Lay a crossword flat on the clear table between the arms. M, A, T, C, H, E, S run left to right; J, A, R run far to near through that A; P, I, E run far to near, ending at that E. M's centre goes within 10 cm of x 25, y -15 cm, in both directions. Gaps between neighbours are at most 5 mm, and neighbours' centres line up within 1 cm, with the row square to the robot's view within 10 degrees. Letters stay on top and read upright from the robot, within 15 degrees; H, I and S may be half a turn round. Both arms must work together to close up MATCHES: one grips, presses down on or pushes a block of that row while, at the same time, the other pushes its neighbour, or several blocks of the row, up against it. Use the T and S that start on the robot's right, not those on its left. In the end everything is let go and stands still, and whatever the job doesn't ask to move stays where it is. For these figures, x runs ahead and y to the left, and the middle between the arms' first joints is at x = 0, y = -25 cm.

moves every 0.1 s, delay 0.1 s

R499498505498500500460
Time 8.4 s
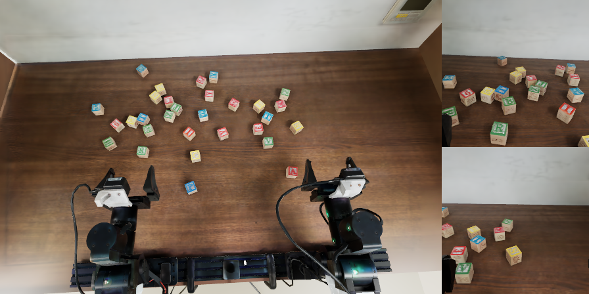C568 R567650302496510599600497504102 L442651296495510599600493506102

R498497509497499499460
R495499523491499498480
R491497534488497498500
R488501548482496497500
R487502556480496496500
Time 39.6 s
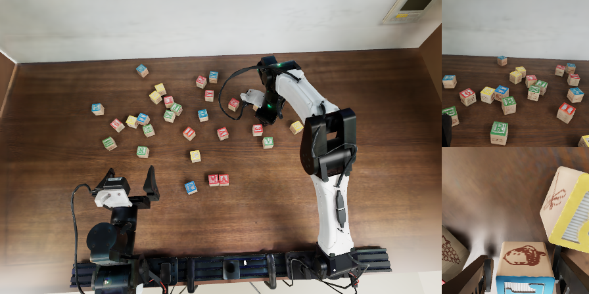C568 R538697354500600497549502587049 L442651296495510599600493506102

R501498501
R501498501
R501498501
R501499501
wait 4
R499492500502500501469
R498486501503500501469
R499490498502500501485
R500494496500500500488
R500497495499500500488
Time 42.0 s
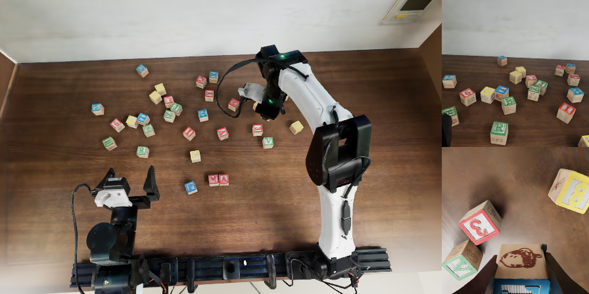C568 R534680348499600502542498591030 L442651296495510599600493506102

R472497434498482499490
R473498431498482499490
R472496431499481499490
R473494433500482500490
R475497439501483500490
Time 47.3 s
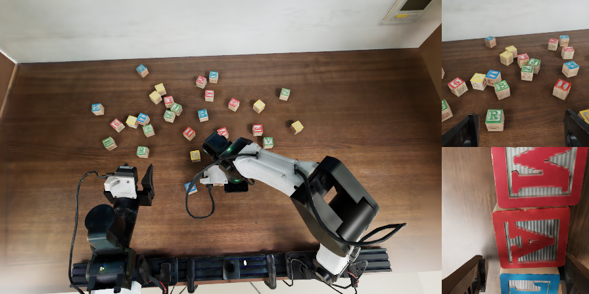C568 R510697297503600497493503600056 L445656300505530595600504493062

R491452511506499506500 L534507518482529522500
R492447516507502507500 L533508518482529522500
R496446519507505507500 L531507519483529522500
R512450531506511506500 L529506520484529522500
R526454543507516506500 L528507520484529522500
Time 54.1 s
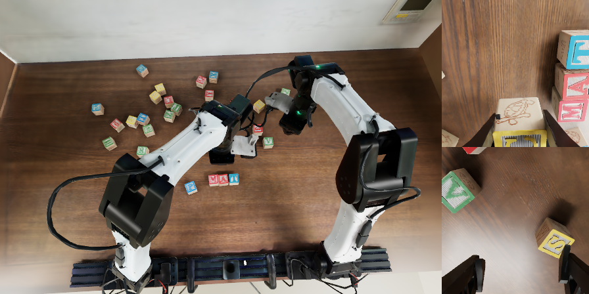C568 R554678338501600500552500586061 L500681311499600500507500400030

L513507501501499499490
L505504501500499500490
L503500502
L502498502
L502497503
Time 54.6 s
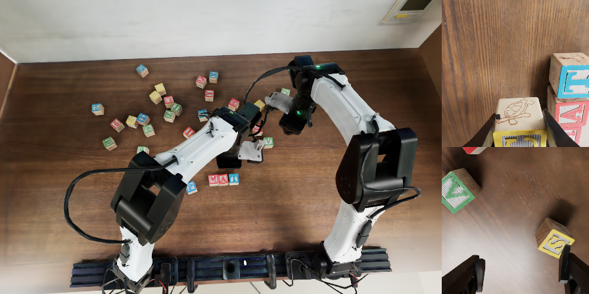C568 R554678338501600500552500586061 L504685309498600499507499400030

L503497503
L503497502
L502497503
L502497503
L502497503
L502497503
L502497503
L502497503
L502497502
L501498501
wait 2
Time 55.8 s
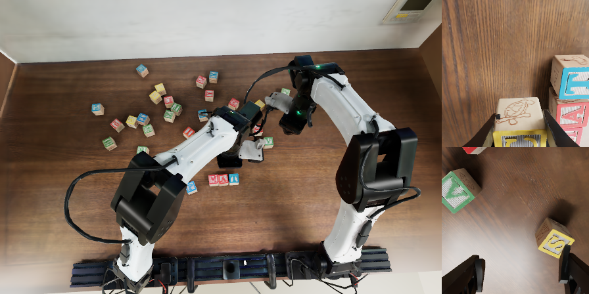C568 R554678338501600500552500586061 L504684310499600500507500400030

hold
L505498499
L510497498501500499490
L520498491
L527500483
L534502477500499500490
L537504474
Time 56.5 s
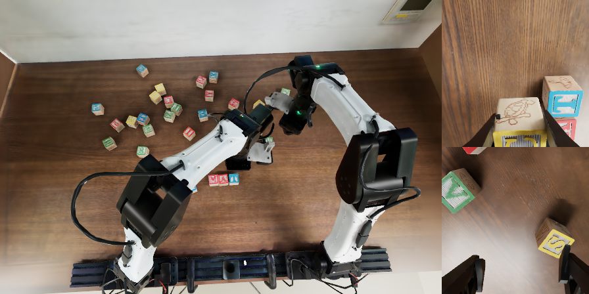C568 R554678338501600500552500586061 L512683307501600502506502400030

L526510478
L516515484499497501490
L502520492498496501490
L493524497498496502490
L487523496498497503490
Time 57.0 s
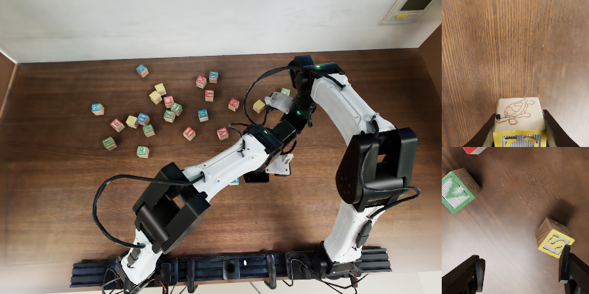C568 R554678338501600500552500586061 L523685301503600504506503400030

L483521495497498503490
L482516496498498502490
L482513497498498502490
L483510497498499502490
L485506497
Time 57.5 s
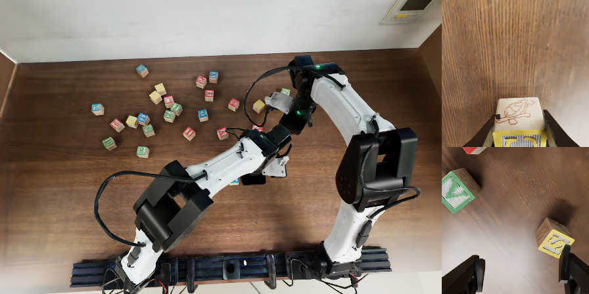C568 R554678338501600500552500586061 L521691300502600503508503400030

L487507496498500502490
L489508494498500503490
L490508494498501503490
L490510493497501503490
L490510493497501503490
L490510494497501503490
L490510494497501503490
L490510493497501503490
L490509494498501503490
L490509494498501503490
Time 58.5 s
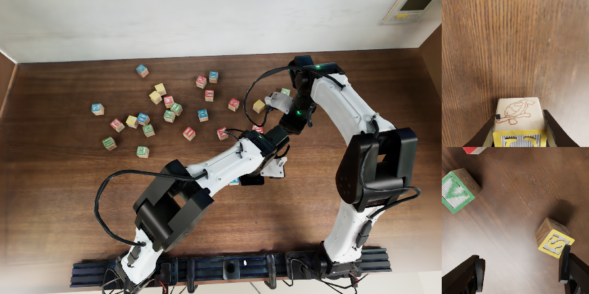C568 R554678338501600500552500586061 L520692300501600502508502400030

L492507495
L495504498
L497502499
L498501500
hold
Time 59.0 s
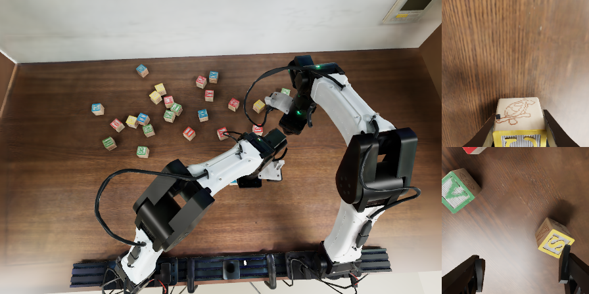C568 R554678338501600500552500586061 L518694298499600500507500400030

hold
hold
hold
L500500501500499500528
L500500501500499500528
L500500501500499500518
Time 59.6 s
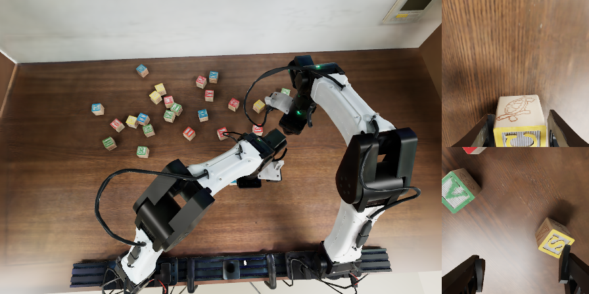C568 R554678338501600500552500586061 L518694298499600500507501400048

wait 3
L504496502
L508492503500500499500
L510482504501500498500
L512472506503500496500
L511464505503500496500
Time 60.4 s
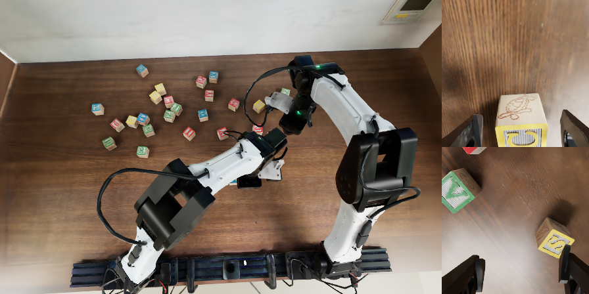C568 R554678338501600500552500586061 L518693299498600500507500400057

L510457504504500495500
L508449511505498493500
L504443517506497491500
L494449536506495489500
L483459550505494488500
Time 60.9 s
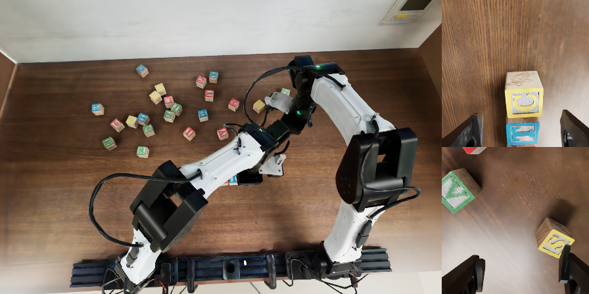C568 R554678338501600500552500586061 L517684301498600499509500400057

L475473558504495488500
L472481558503497489500
L472487557502499489500
L471493557501500489500
L470495558500500490500
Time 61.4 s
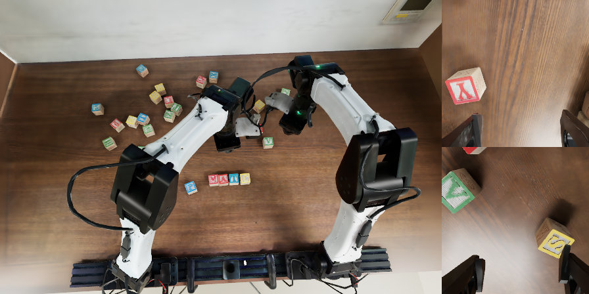C568 R554678338501600500552500586061 L502678326508600505523503403057

L470494558501500489500
L476493555502501489500
L479493550502501489500
L485499543503502490500
L489504538504501490500
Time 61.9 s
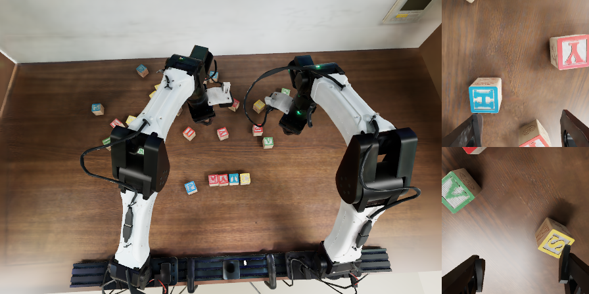C568 R554678338501600500552500586061 L486679350516598507530502404057

L494511524502501492500
L498514514501501493500
L503510506500502495500
L506506502500502495500
L509503498499503496500
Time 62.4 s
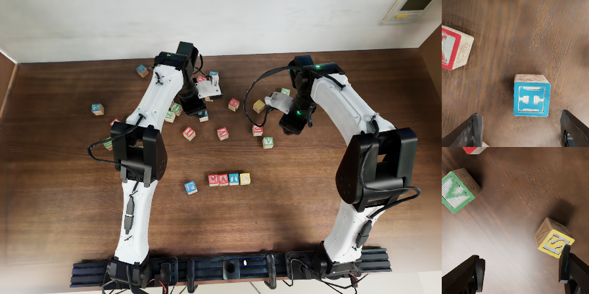C568 R554678338501600500552500586061 L480685358521597508532501405057

L511502497499503496500
L512502496499503497500
L513502495499503497500
L514502495499504497500
L513501494498503497500
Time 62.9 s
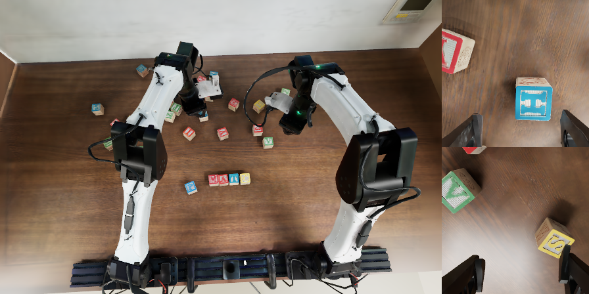C568 R554678338501600500552500586061 L481685358521597509531502405057

L512500495499503497500
L512500495499503497500
L512500495499503497500
L512500495499503497500
L512500495499503497500
L511499496499503497500
L508499498
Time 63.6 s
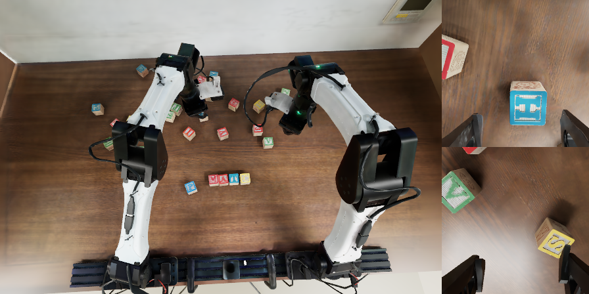C568 R554678338501600500552500586061 L482686357523597507530500405057

L504499499
hold
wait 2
L501504501
L502508502501501501500
L503514502
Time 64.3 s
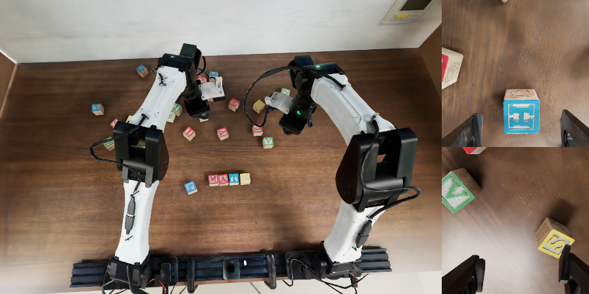C568 R554678338501600500552500586061 L484686357525597507528500404057

L502519500
L500523496
L498523495
L498519496
L497516496
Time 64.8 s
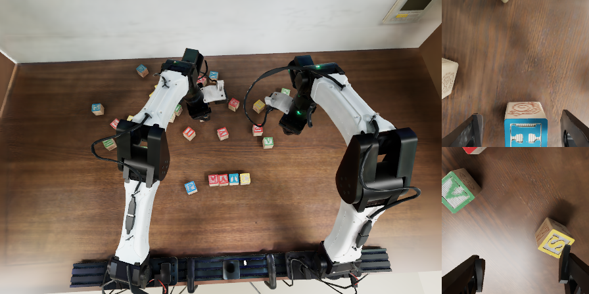C568 R554678338501600500552500586061 L485691358525596508528501404057

L498512497
L498508497
L498505499
L498505499
L498505499
L498505499
L498504498
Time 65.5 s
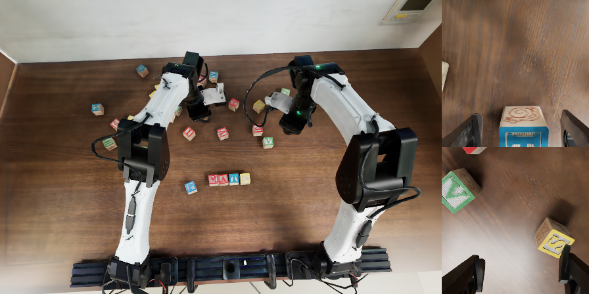C568 R554678338501600500552500586061 L485693357525596508527500404057

L498503499
L498502500
hold
hold
hold
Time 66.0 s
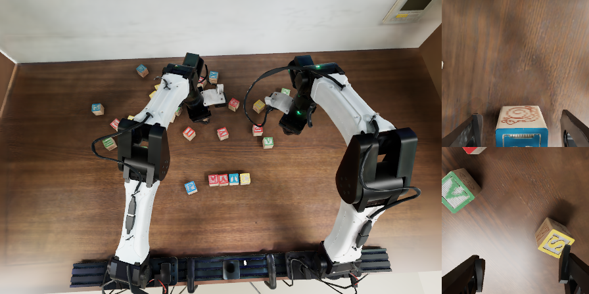C568 R554678338501600500552500586061 L485694357524597507528500404057

hold
hold
L500499500499500500460
L500499500500500500460
L501498501500500499481
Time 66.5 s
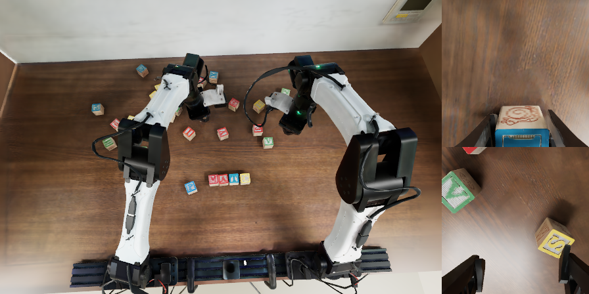C568 R554678338501600500552500586061 L484695357524597507528500404033

L501498501500500499489
L501498501500500499489
L501498501500500500489
L501490502
L501483502
L501474504
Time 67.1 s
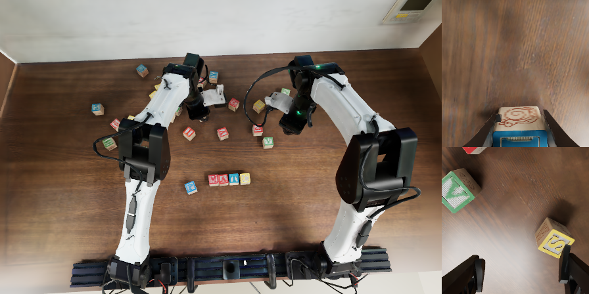C568 R554678338501600500552500586061 L484694356523597505528499404030

L502469505503500499490
L505461503505501498490
L507454499506502498490
L519452482506504498490
L529448470509506497490
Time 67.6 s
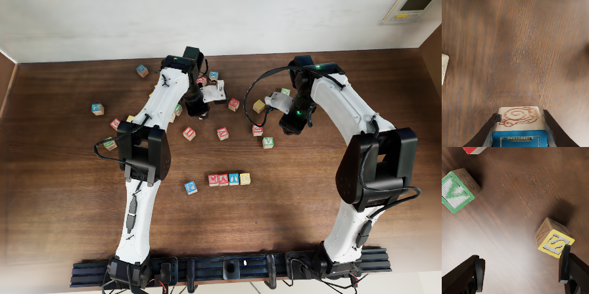C568 R554678338501600500552500586061 L485688355523597503527497404030

L537455454508507497490
L538467445505506498490
L537481438502504499490
L535488436501503499490
L532487441501502499490
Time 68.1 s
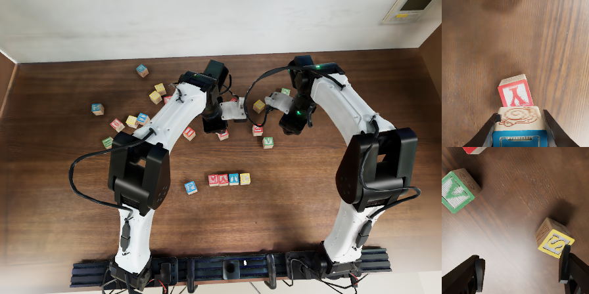C568 R554678338501600500552500586061 L501680334526597504514501401030

L529484447502502499490
L524484458504500498490
L520486463504500498490
L512492474504498498490
L507498482503498499490
